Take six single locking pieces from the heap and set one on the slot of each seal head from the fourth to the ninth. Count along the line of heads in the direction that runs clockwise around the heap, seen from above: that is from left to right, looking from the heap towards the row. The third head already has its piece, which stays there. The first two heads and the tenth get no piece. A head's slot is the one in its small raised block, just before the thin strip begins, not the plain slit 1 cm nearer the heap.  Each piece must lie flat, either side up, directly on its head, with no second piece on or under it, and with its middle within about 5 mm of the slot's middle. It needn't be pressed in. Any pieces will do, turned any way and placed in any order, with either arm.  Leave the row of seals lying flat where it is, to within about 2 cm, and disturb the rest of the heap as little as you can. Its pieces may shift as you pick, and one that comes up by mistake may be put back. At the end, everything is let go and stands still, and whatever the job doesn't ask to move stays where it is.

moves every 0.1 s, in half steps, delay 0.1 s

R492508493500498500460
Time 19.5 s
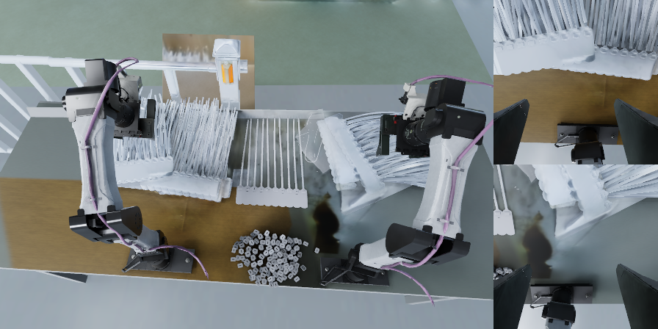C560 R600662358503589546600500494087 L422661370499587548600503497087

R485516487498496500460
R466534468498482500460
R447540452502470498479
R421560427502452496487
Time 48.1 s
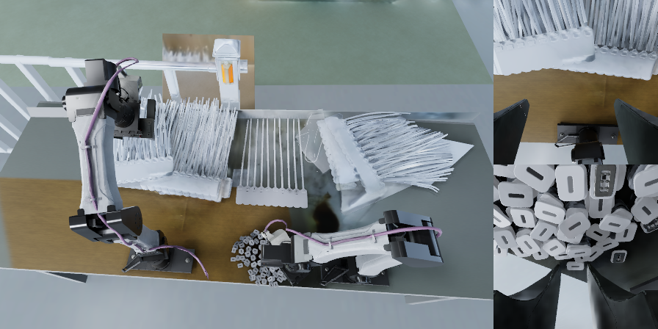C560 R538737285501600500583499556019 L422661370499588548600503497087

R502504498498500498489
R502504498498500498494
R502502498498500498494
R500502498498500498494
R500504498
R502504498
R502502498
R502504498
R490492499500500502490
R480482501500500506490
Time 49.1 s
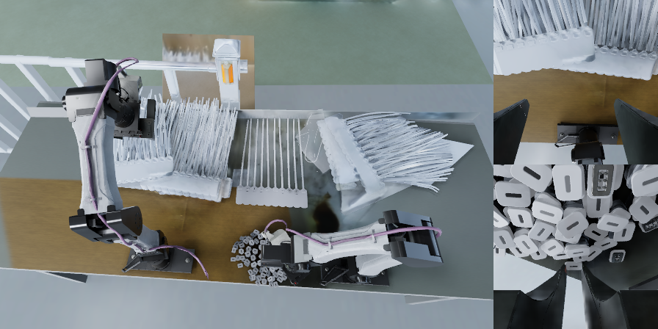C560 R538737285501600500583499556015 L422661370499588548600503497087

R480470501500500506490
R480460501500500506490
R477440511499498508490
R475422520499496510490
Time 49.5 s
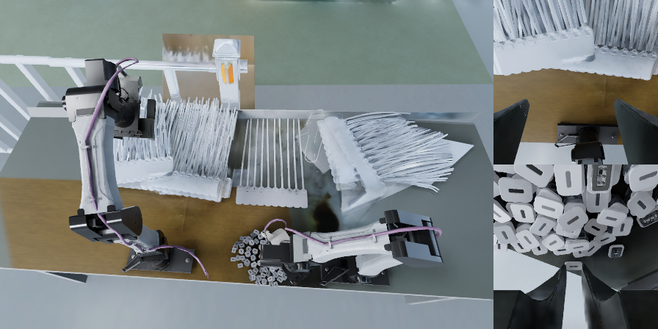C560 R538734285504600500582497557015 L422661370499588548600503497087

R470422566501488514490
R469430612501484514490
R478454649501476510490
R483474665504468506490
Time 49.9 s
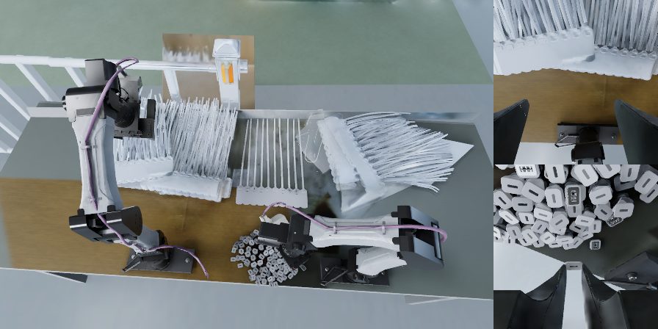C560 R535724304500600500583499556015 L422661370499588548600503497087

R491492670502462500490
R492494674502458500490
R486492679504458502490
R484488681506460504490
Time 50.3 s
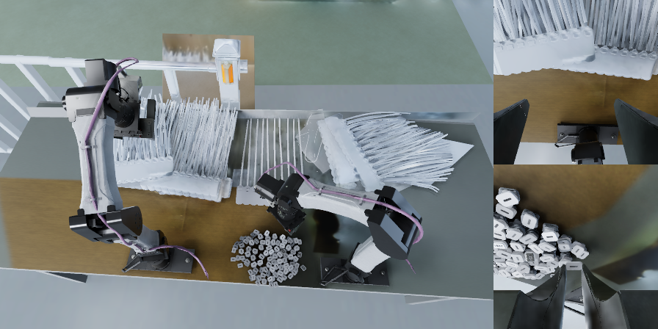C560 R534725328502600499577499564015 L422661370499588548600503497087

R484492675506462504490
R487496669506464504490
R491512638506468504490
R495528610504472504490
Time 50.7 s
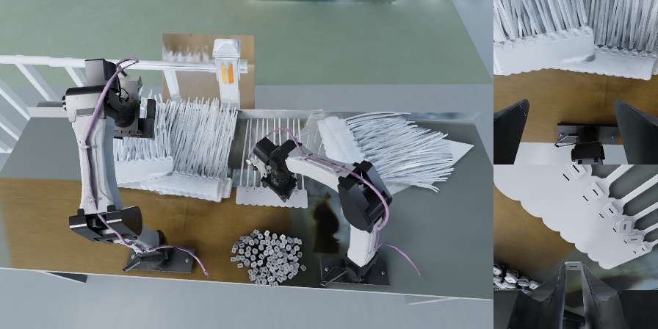C560 R531728356500600500567500574015 L422661370499588548600503497087

R498528566502478502490
R495524544504486504490
R494508526504490504490
R495496520504494504490
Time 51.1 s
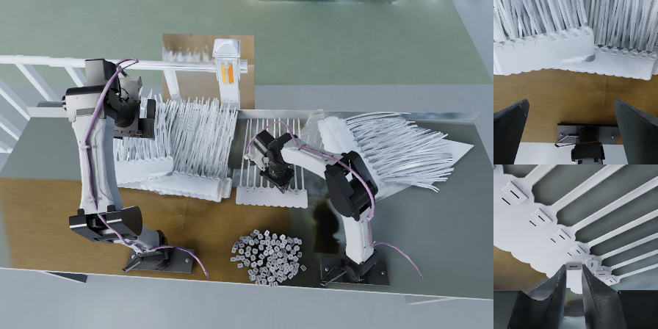C560 R531733361500600501562499579015 L422661370499588548600503497087

R497496514
R497496514
R497496514
R497494514
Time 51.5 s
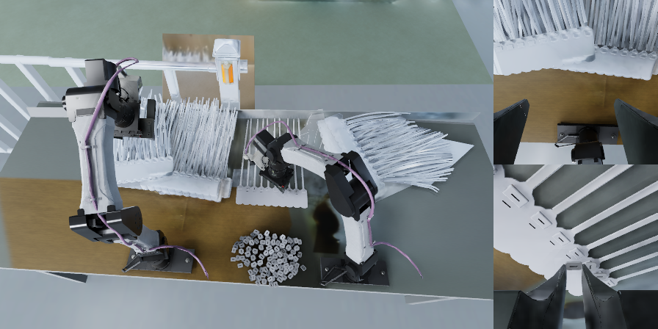C560 R531733361500600501561499579015 L422661370499588548600503497087

R497494514
R497494512
R498496506
hold
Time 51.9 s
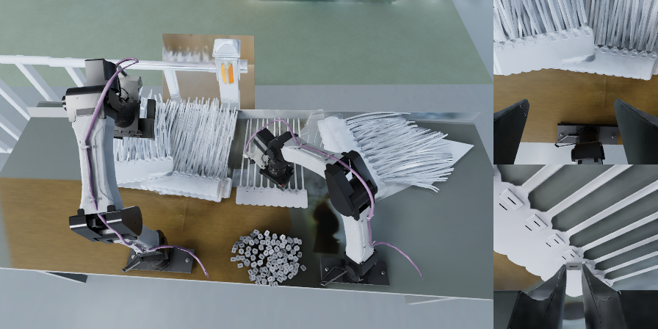C560 R531732363499600502560499580015 L422661370499588548600503497087

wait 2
R500506498498502500490
R502512494494500498490
R503516492494500498490
R503518490492500497490
R505514490494500498490
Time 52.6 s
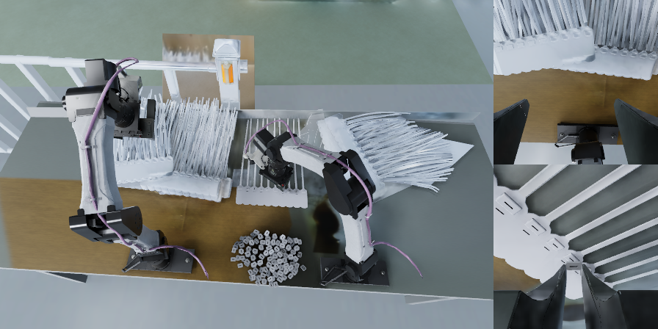C560 R531734362500600500560500580015 L422661370499588548600503497087

R503512492494500498490
R503506492
R502504494
R500500494
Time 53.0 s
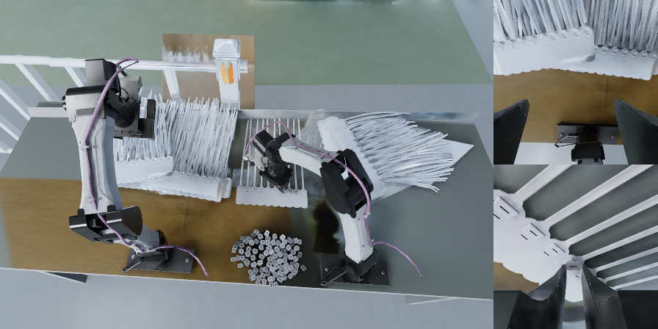C560 R531736362501600499560500580015 L422661370499588548600503497087

R500500494
R500500494
R500500496
hold
R500500498498500500514
R500500498500500500508
R500500500500500500505
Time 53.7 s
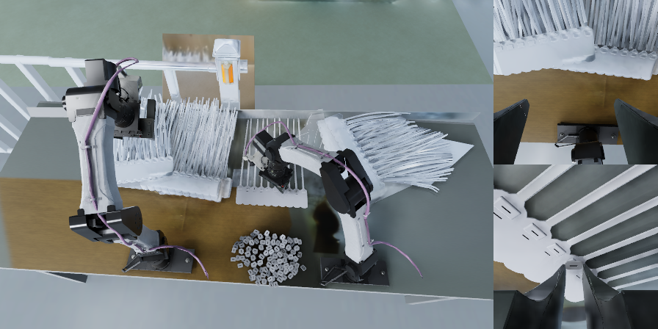C560 R531736362501600498560501580025 L422661370499588548600503497087

hold
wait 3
R496486506504500502500
R489474513508500505500
R489464513508500505500
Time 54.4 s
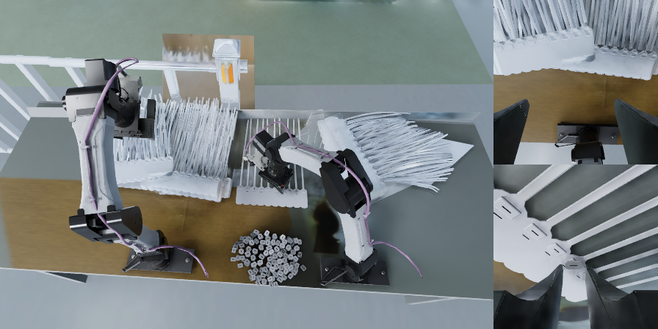C560 R531735362501600498560501580022 L422661370499588548600503497087

R491456511506502504500
R496442494506504506500
R497428480505506508500
R505428428507512513500
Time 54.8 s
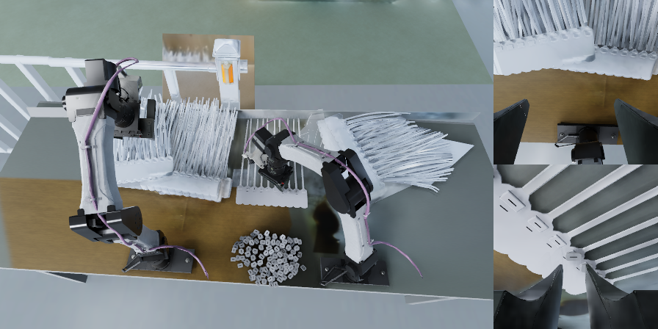C560 R531731361501600497560502580022 L422661370499588548600503497087

R508432382507518514500
R515456337503522514500
R510482316501524516500
R517498305499528514500
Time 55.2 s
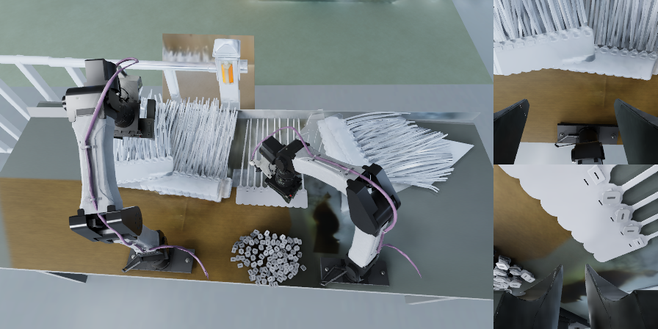C560 R535724340495600500565503576022 L422661370499588548600503497087

R521502307497532514500
R516502317499534514500
R515504327501536514500
R511520360501536512500
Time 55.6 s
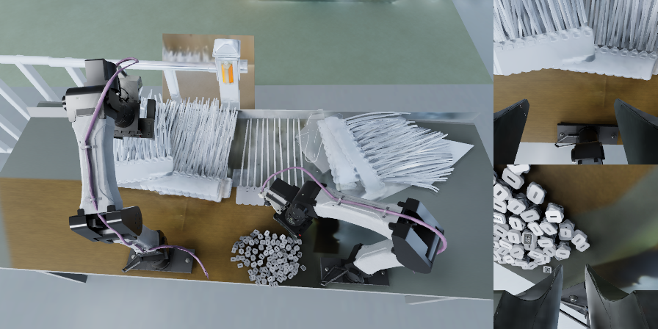C560 R538724309489599500571508570022 L422661370499588548600503497087

R511534391501536510500
R510540437502532506500
R512538467504524502500
R509524493506518500500
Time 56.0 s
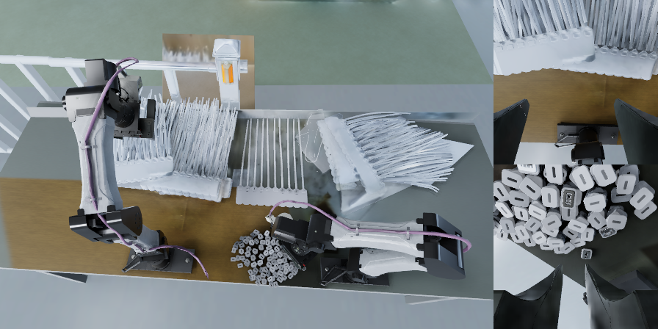C560 R539729295485599500578512561022 L422661370499588548600503497087

R510514499506510500500
R508510501506506500500
R508508501506504500500
R508508501506504500500
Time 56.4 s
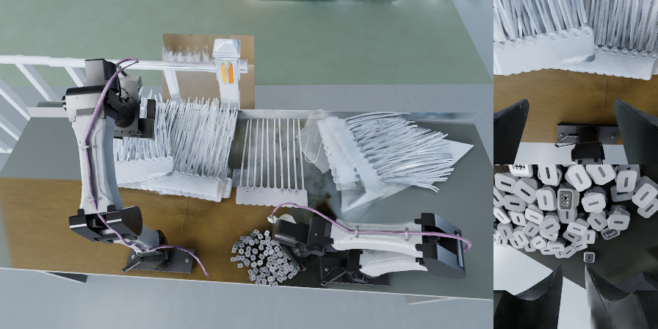C560 R539729295485599501580511559022 L422661370499588548600503497087

R510508501
R508506501
hold
hold
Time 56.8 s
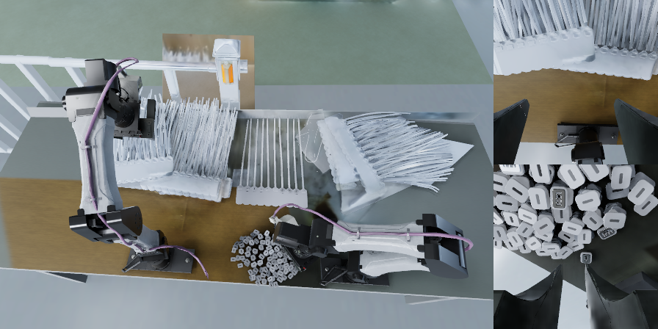C560 R540730295485599503580510559022 L422661370499588548600503497087

hold
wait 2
R506510496497496492500
R514524497495494484500
R520534495493494478500
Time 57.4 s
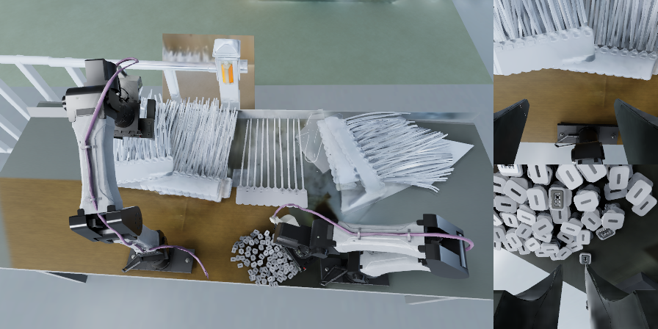C560 R540732295488599503581508558022 L422661370499588548600503497087

R524536494494494474500
R522528493493494478500
R518522495495494482500
R512514497497496490500
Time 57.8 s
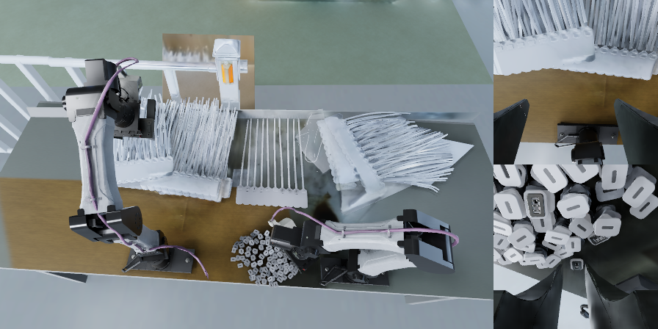C560 R543736294499600501581501558022 L422661370499588548600503497087

R508508499496496494500
R506506498496496496500
R506506498498496496500
R506504498498496496500
R506504498496496496500
R506504498498496496500
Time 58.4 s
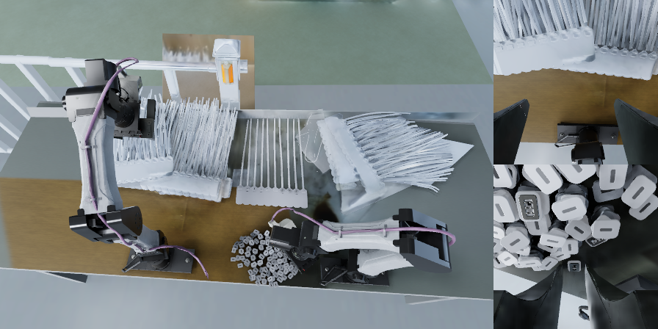C560 R544737294500600500581500559022 L422661370499588548600503497087

R504504498
R504504498
R504504498
R504504498
R504504498
R504504498
R504504498
R504504498
R504504498
R504504498498498496484
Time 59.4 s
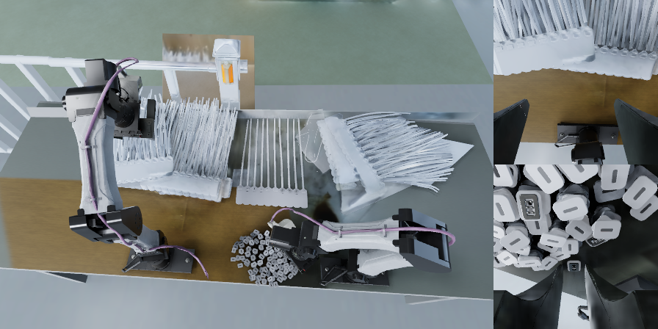C560 R544737294500600500580500560022 L422661370499588548600503497087

R504504498498498496484
R500504498498500498492
R500504496
R500504496
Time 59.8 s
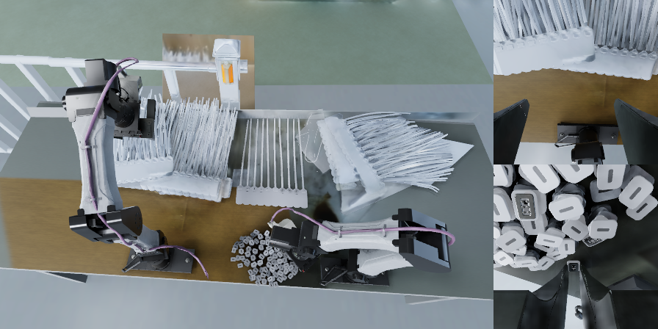C560 R544737294501600501580499560011 L422661370499588548600503497087

R500504496
R500504496
R500504496
R500504496
R500504496
R490492497498500502490
R480482501498500506490
R480472501498500506490
R478462501498500506490
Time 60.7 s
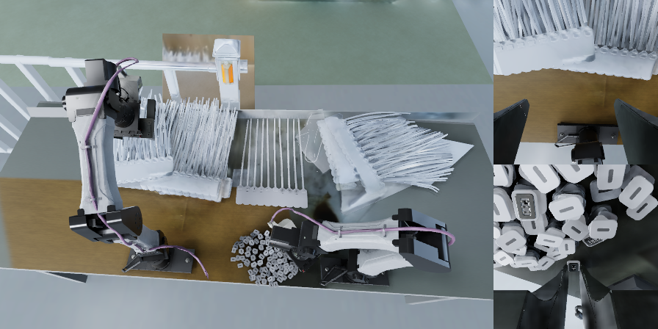C560 R544736294501600501580499560011 L422661370499588548600503497087

R475442510499498508490
R471426518499498510490
R458424559501492512490
R451432599501490514490
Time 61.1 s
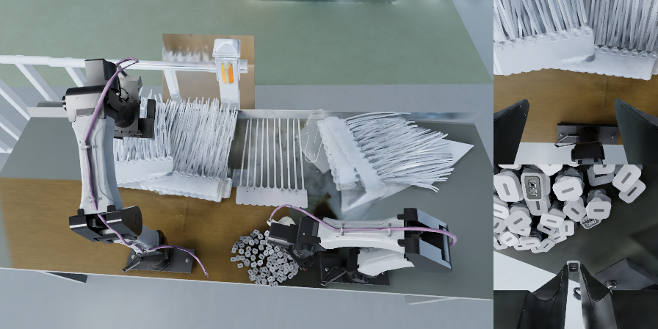C560 R543728297503600500579498561011 L422661370499588548600503497087

R451456633501482508490
R458480646502476502490
R462492650500472500490
R464494654502470500490
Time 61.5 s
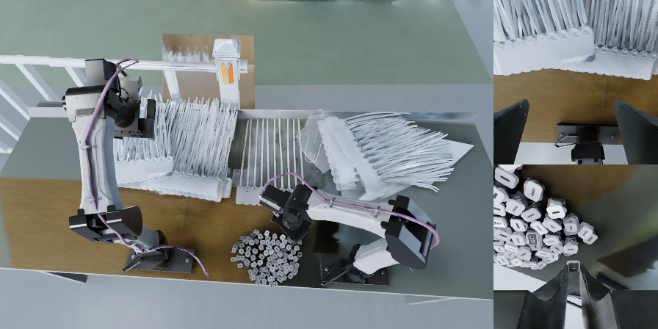C560 R536725319502600500577499564011 L422661370499588548600503497087

R457490660504470504490
R455490661504472504490
R455494659504474504490
R458500654504474504490
